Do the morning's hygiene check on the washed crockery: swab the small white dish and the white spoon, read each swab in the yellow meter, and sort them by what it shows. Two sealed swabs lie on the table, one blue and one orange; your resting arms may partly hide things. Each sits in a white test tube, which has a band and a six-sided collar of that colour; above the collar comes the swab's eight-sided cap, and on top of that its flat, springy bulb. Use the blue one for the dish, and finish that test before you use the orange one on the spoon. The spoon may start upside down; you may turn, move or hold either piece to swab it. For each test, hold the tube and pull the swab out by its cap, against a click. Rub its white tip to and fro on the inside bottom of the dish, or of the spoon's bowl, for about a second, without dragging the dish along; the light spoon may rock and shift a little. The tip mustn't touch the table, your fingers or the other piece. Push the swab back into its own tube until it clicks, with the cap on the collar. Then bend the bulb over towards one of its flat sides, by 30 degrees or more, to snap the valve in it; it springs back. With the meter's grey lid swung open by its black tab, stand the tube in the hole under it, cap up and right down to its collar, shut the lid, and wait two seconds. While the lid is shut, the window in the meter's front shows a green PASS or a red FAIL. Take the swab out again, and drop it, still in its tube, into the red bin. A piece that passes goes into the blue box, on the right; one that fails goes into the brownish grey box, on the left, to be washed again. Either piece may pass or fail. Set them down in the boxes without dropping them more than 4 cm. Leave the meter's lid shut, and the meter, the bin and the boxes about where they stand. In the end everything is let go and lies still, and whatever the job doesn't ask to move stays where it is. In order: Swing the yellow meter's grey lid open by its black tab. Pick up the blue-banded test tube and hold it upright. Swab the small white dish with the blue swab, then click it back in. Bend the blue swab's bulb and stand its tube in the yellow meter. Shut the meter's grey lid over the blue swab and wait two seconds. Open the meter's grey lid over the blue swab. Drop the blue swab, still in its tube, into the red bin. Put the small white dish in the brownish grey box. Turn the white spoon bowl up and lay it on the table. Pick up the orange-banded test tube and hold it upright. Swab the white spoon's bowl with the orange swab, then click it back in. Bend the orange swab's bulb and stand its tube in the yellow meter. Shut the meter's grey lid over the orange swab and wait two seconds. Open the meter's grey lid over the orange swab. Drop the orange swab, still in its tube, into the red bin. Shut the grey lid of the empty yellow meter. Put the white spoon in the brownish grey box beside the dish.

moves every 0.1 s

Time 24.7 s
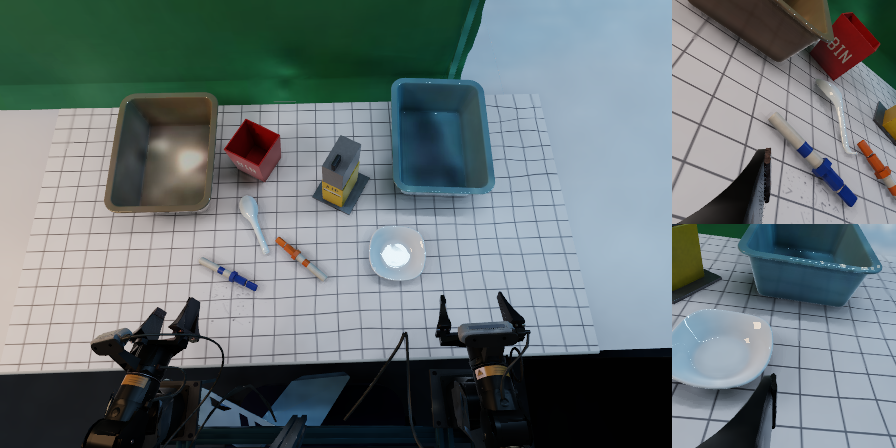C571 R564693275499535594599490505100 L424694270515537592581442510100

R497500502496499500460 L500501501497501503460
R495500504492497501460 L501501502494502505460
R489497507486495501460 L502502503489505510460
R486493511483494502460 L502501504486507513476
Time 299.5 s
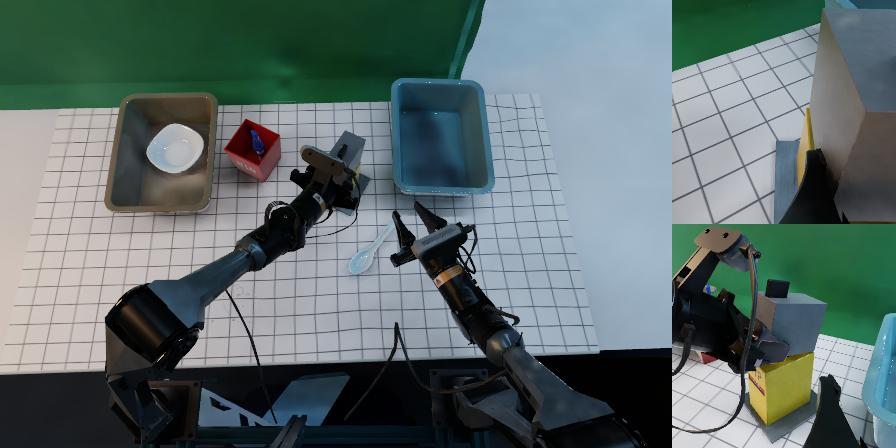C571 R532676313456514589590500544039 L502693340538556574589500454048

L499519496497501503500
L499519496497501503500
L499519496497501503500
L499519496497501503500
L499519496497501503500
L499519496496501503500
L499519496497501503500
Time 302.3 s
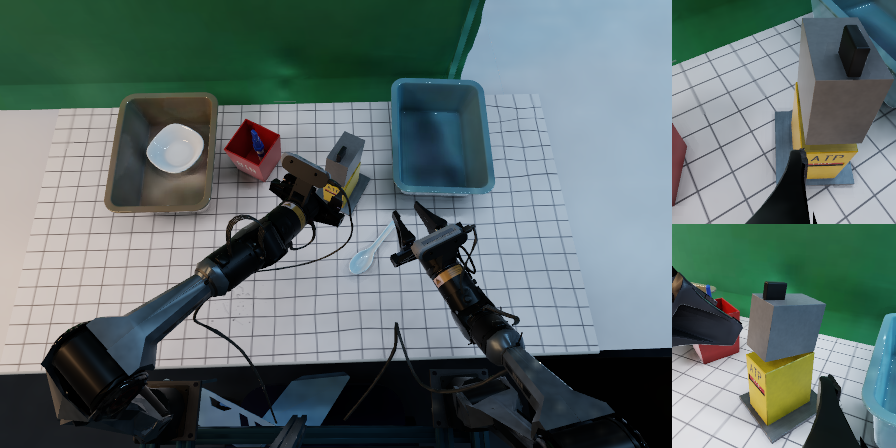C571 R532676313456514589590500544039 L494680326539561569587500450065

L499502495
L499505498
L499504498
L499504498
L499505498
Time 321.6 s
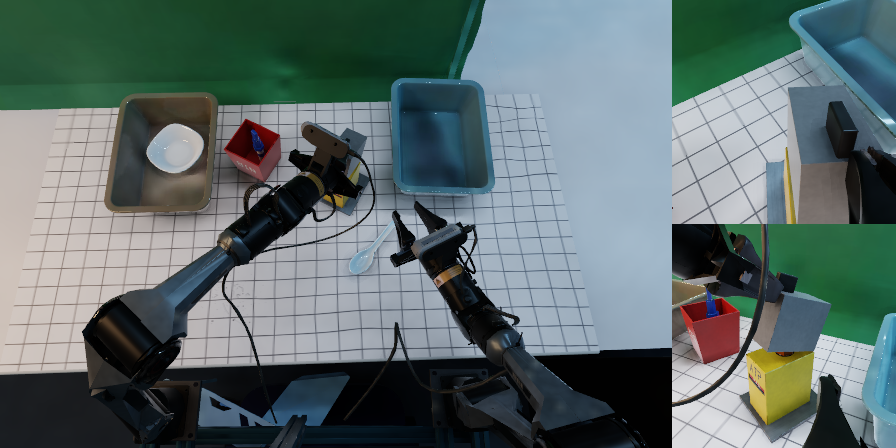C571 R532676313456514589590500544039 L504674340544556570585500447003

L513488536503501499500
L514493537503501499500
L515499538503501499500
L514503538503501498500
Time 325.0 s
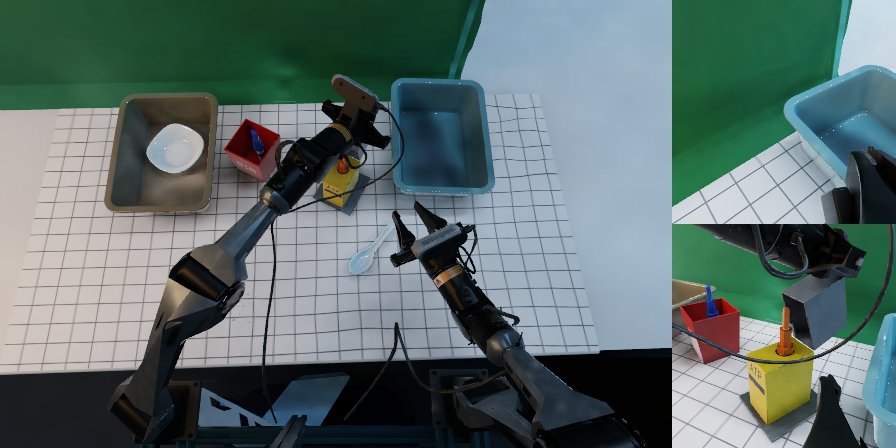C571 R532676313456514589590500544039 L519672366554540575581501442003

L491521505495498504500
L492521505495498504500
L491521505495498504500
L491521505495498504500
L491521505495498504500
L491521504495498504500
L491521504495498504500
L491521505495498503500
L491525503495498503500
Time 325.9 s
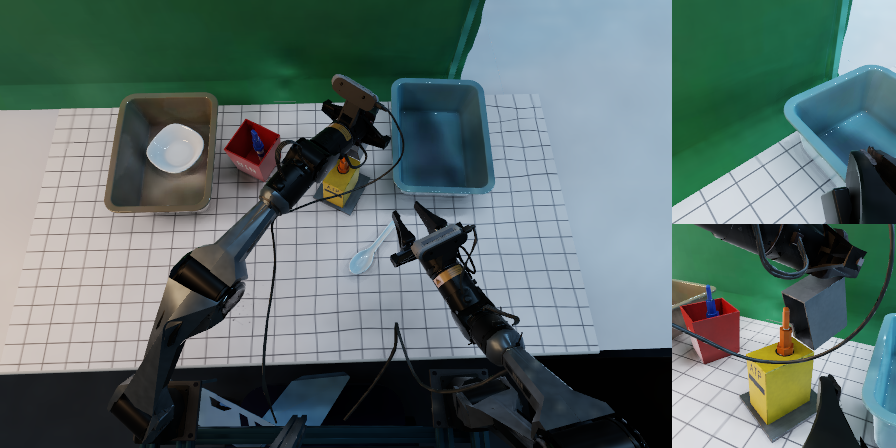C571 R532676313456514589590500544039 L519672366553540575581501442003

L490528502495498504500
L490530502495498504500
L490533501495498504500
L490535500494498504500
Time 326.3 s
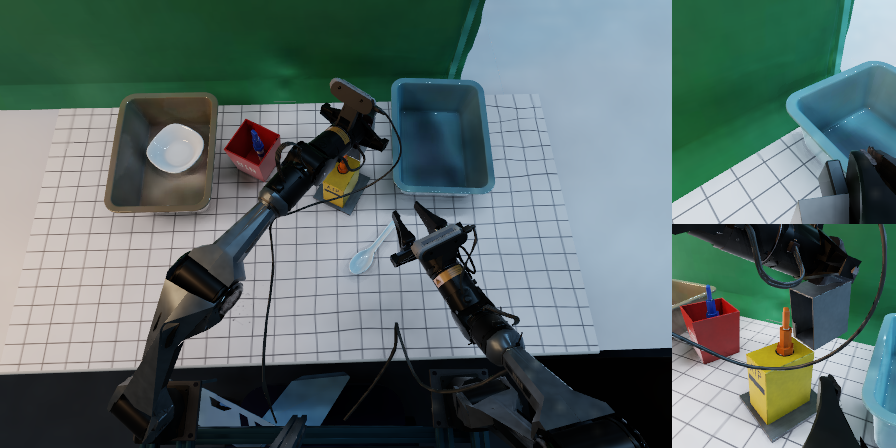C571 R532676313456514589590500544039 L518676366553540575581501442003

L491531500495499504500
L492521500497499503500
L493518501497499503500
L493518501496499503500
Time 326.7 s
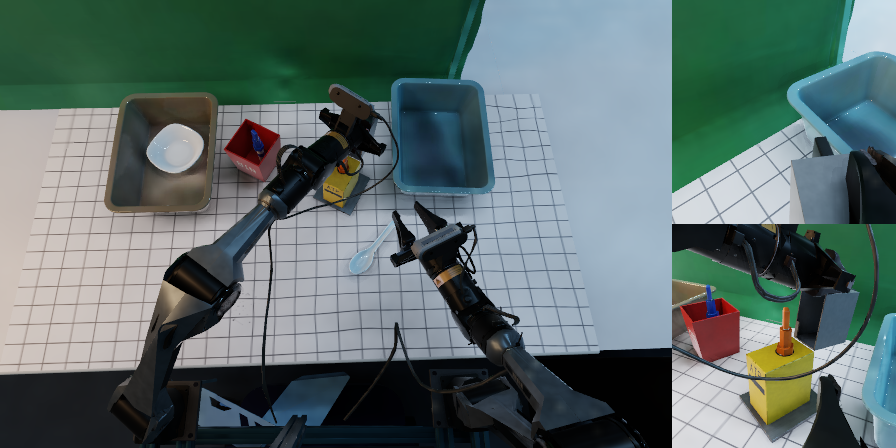C571 R532676313456514589590500544039 L518678365553540575581501442003

L493518502496499503500
L493518502496499503500
L493518502496499503500
L493518502496499503500
L493518502496499503500
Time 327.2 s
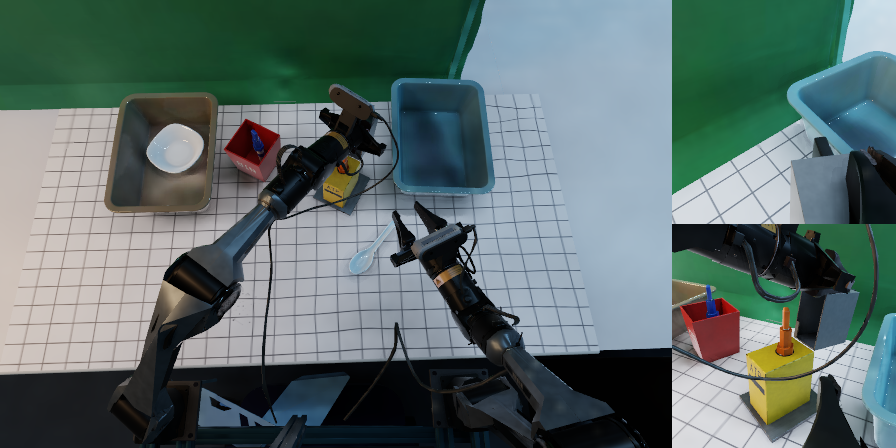C571 R532676313456514589590500544039 L518678365553540575581501442003

L493518502495498503500
L493518502495498503500
L493518502496499503500
L494518501496499503500
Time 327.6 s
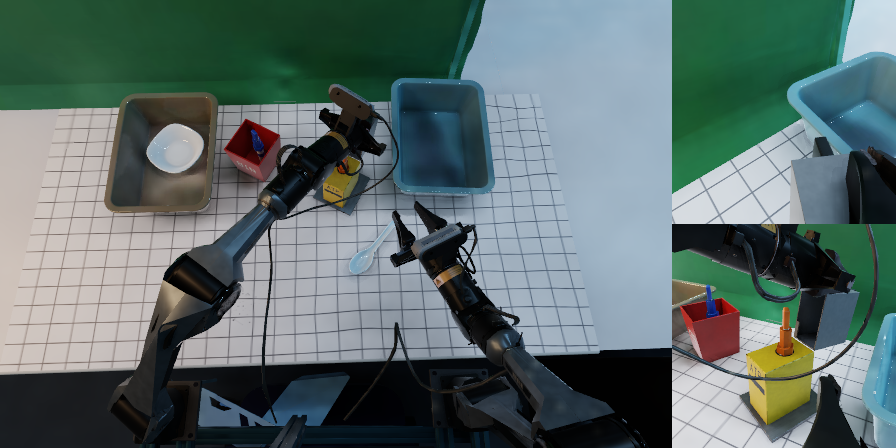C571 R532676313456514589590500544039 L518678365553540575581501442003

L494518501496499503500
L493518502496499503500
L493518502496499503500
L493518502496499503500
L493518502495499503500
L493518502495498503500
L493518502495498503500
L493518502496499503500
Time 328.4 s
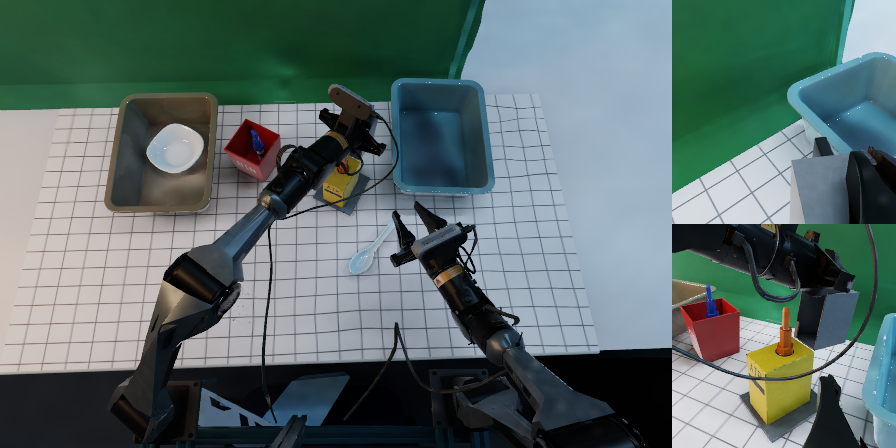C571 R532676313456514589590500544039 L518678365553540575581500442003

L494518501496499503500
L494518501496499504500
L494518501496499503500
L494518501496499504500
L494518501496499504500
L494518501496499504500
L491508496495499504540
L488499490494499504540
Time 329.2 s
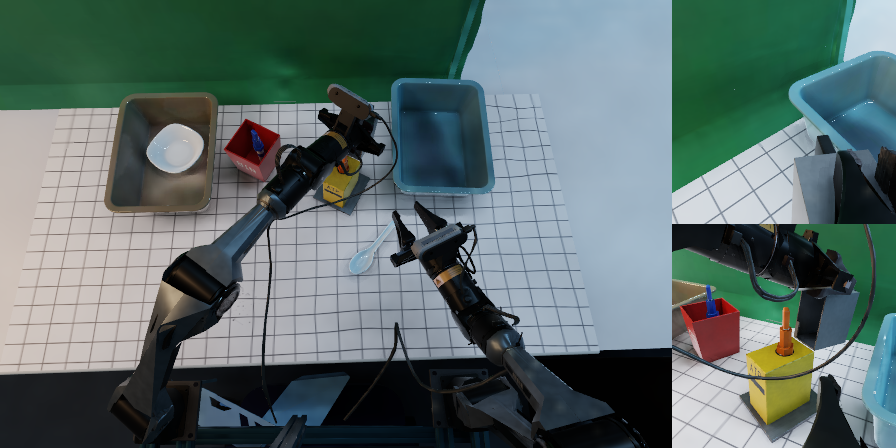C571 R532676313456514589590500544039 L517678365552542574582501442026

L481488476492500506525
L476479466491501507507
L476489463489501508500
L479503464488501509500
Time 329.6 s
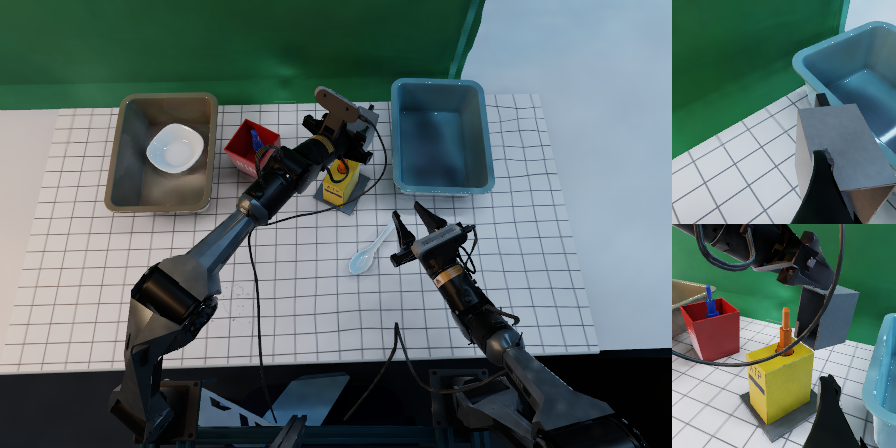C571 R532676313456514589590500544039 L509674355548554569582501442042

L482517466488501509500
L485528469487502509500
L487528473489502508500
L489524478491502507500
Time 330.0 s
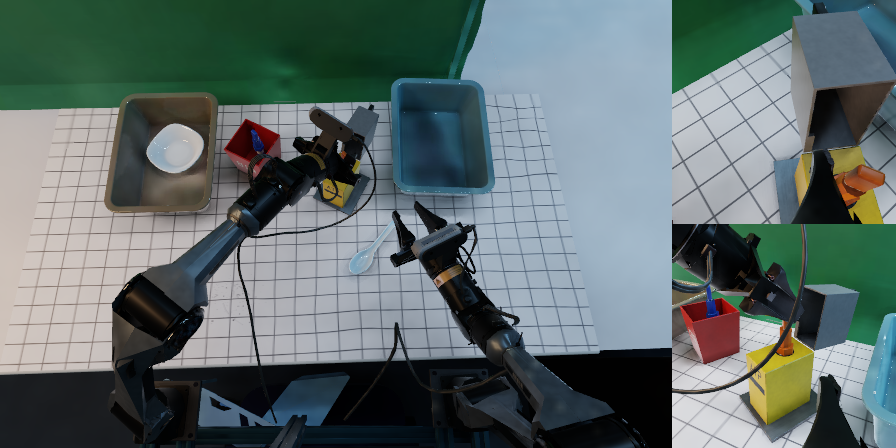C571 R532676313456514589590500544039 L503684345543568560581501441042

L494513485494501504500
L501509495497501502500
L505508501
L507510504
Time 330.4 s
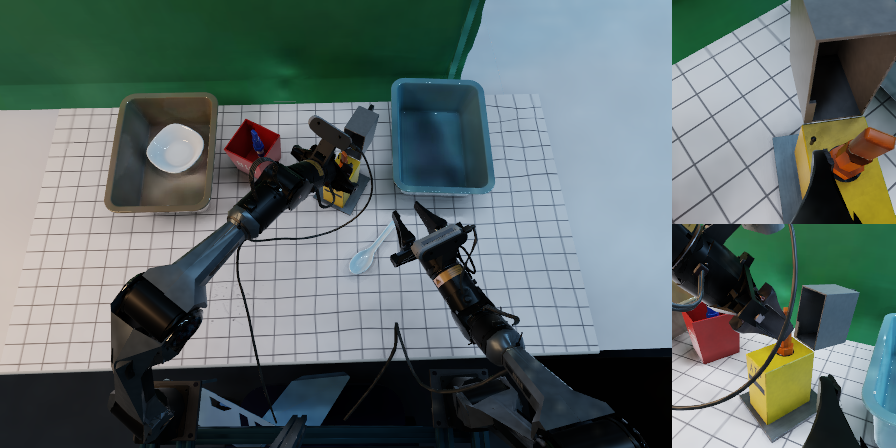C571 R532676313456514589590500544039 L502688343540572557581501441042

L508510505
L508505505
L508501506
L508500506502500498500
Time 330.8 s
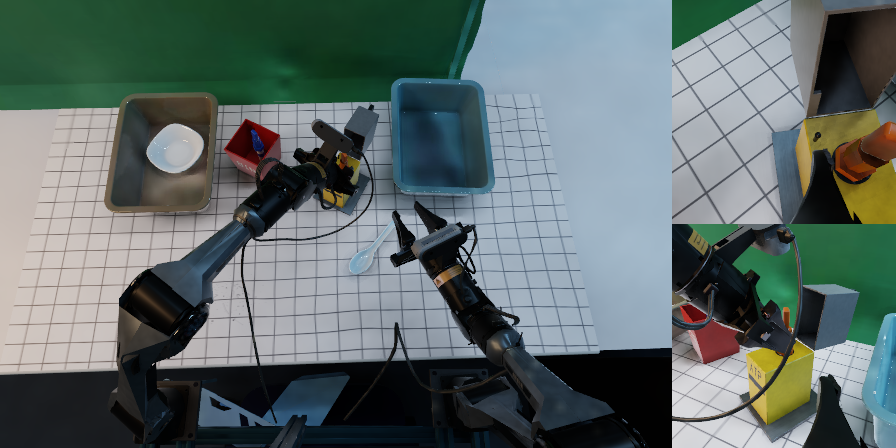C571 R532676313456514589590500544039 L503693344540573555581501441042

L509500506502500498500
L509501506502500498500
L508500506502501498500
L506497506502500498500
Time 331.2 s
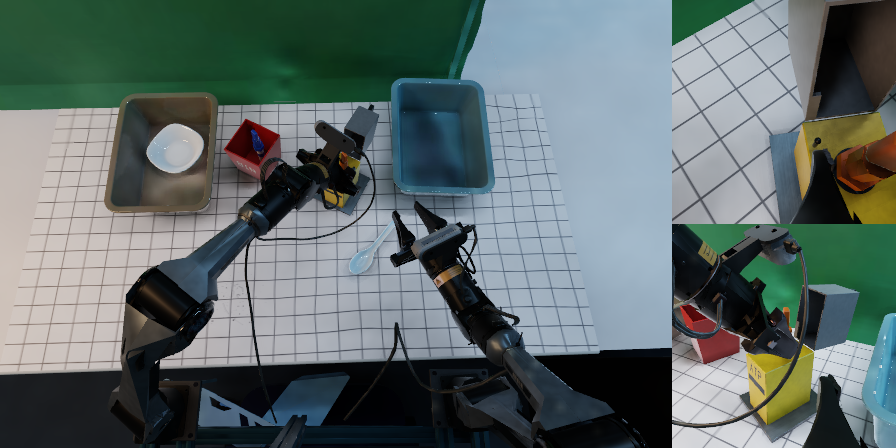C571 R532676313456514589590500544039 L504695344540573555580501441042

L505495505502500498500
L505494504502500497500
L504494504502500498500
L504494504
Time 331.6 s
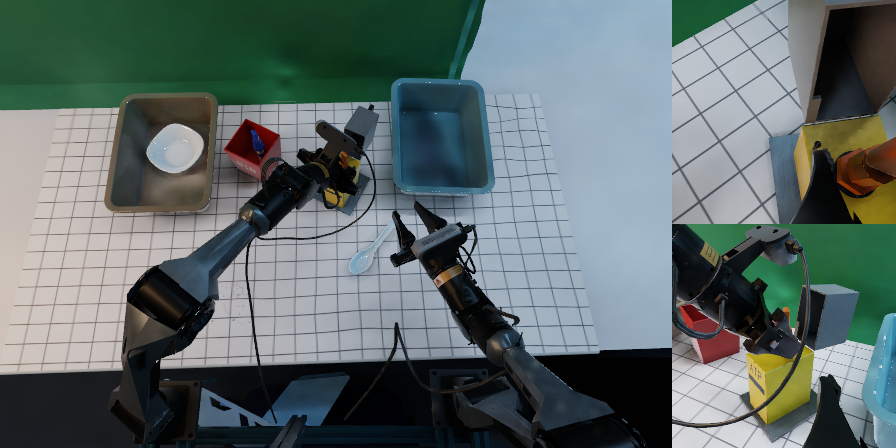C571 R532676313456514589590500544039 L504695345540573555580501441042

L504495503
L504495503
L504495503
L504495503
L504495503
L504495503
L503496503
L503497502
L502498501
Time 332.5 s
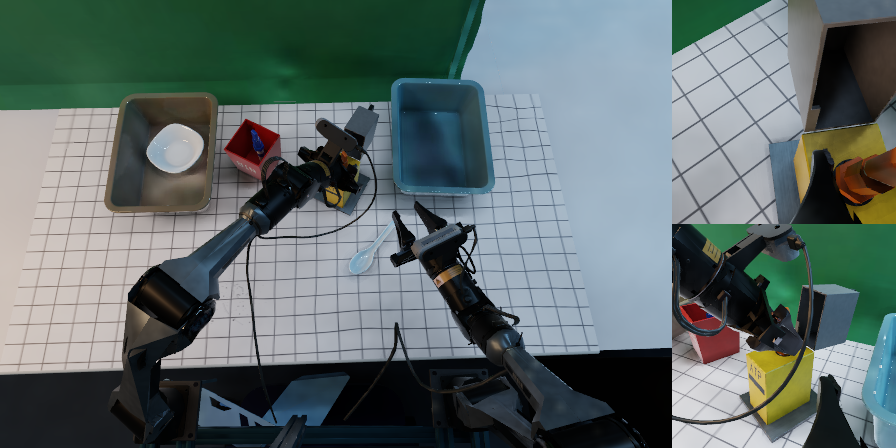C571 R532676313456514589590500544039 L505694346541572556580501441042

hold
hold
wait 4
L500500500500500500460
L500500500500500500460
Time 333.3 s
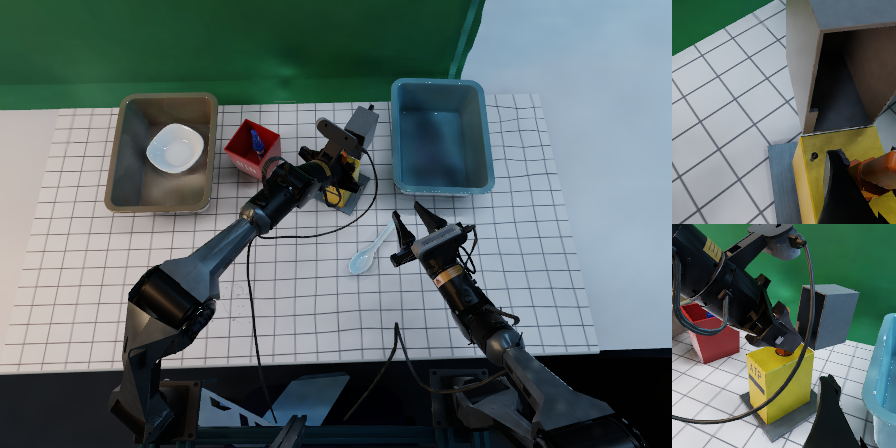C571 R532676313456514589590500544039 L505694346541572556580501441022

L500500500500500500473
L500500500500500500484
L500500500500500500484
L500500500500500500484
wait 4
L500490500
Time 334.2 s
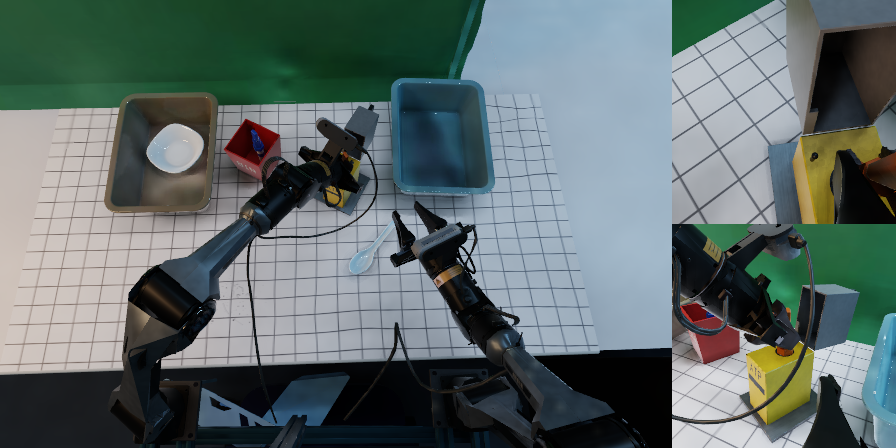C571 R532676313456514589590500544039 L505694346541572556580501441017

L499480500
L499462499
L499447499
L495435500
